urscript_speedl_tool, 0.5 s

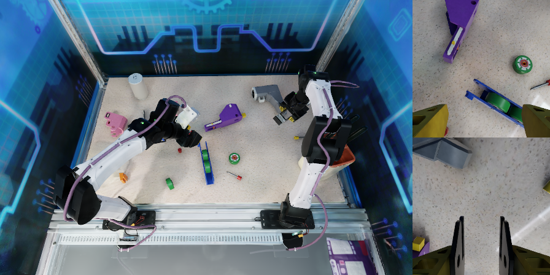R 336 821 579, -11 98 14, 60 18 -78, 40. L -61 754 450, 58 73 36, 65 -15 -75, 61. Camera 951, -1 87 49, 100 2 0

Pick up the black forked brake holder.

speedl(in_tool([-0.105, -0.025, -0.032, 0.11, -0.28, 0.06]), a=5) # right
rq_move(181) # right
speedl(in_tool([0.010, 0.020, -0.018, -0.09, 0.30, 0.09]), a=5) # left
rq_move(86) # left
